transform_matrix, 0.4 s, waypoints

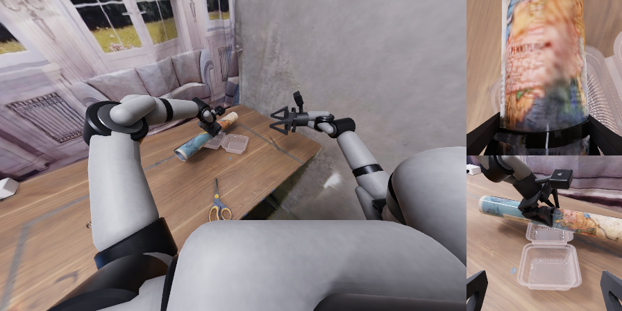R 580 -119 209, 24 95 -19, 97 -25 0, 89. L 676 170 88, 58 -8 -81, -54 -78 -31, 59. Base. Camera 63 58 509, 70 0 -71, 0 -100 1
right matrix: 0.050 0.969 0.241 0.580 0.183 -0.246 0.952 -0.119 0.982 -0.003 -0.190 0.209; gripper: 0.089
left matrix: 0.613 -0.538 0.579 0.676 -0.616 -0.784 -0.076 0.170 0.495 -0.310 -0.812 0.088; gripper: 0.059
base: 0.000 0.000 0.000

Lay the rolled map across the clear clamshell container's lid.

right matrix: 0.046 0.969 0.242 0.580 0.185 -0.246 0.951 -0.120 0.982 0.001 -0.191 0.211
left matrix: 0.613 -0.538 0.579 0.677 -0.616 -0.784 -0.077 0.169 0.495 -0.310 -0.812 0.079; gripper: 0.053
